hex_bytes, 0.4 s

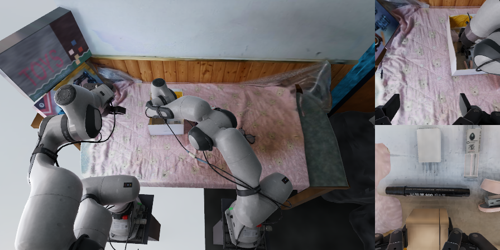R -189 1116 823, -11 99 13, 4 13 -99, 52. L -345 759 563, 5 88 47, 100 -4 -5, 89. Camera 1157, 1 84 55, 100 -1 0

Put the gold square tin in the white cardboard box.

803808840800800800DCB800800800800800800000
